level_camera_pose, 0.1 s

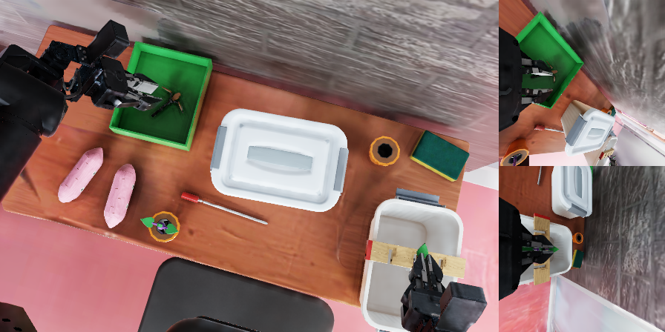R 302 869 -23, 16 64 76, 98 0 -20, 6. L -197 946 311, 69 72 1, 29 -26 -92, 30. Camera 1049, 0 99 17, 100 0 0
R576717244516564576598500480006 L451736328569572501529474408030

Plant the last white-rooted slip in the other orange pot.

R574715238516565575598500480000 L451736328569572501529474408031
